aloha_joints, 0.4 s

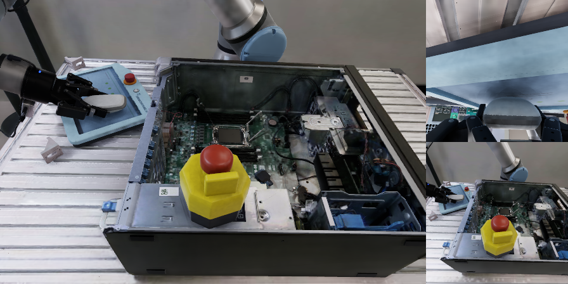R joints 13 -50 88 -67 -87 -179, 354 238 48, -85 -15 -50, 18 -98 0, 62. Camera 111 772 480, -5 -69 -73, -100 3 5
[0.233, -0.874, 1.530, -1.165, -1.515, -3.118, 0.71]

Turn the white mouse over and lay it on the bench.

[0.235, -0.898, 1.490, -1.098, -1.514, -3.096, 0.24]
